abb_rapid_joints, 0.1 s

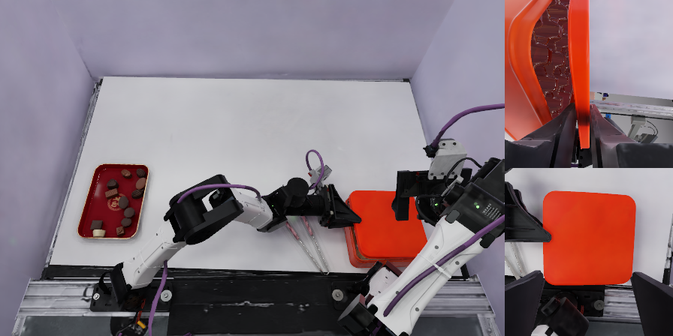R joints -45 48 74 -85 -30 -39, 142 -356 257, 66 3 -75, 5 -100 0, 83. L joints -63 136 77 53 26 -88, 178 -271 86, 2 -99 -12, 1 -12 99, 11. Camera -186 -1 951, 52 0 -86, -1 -100 0
T_ROB_R: MoveAbsJ [-45.3,48.4,74.0,-84.7,-29.5,-39.4], vmax, fine, tool0;
T_ROB_R: g_MoveTo 83.5;
T_ROB_L: MoveAbsJ [-63.0,136.2,76.6,53.3,25.7,-87.9], vmax, fine, tool0;
T_ROB_L: g_MoveTo 11.2;

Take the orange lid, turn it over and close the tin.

T_ROB_R: MoveAbsJ [-45.0,48.5,74.0,-84.6,-29.2,-38.9], vmax, fine, tool0;
T_ROB_R: g_MoveTo 84.3;
T_ROB_L: MoveAbsJ [-63.2,136.0,76.5,51.9,25.5,-87.2], vmax, fine, tool0;
T_ROB_L: g_MoveTo 0.0;
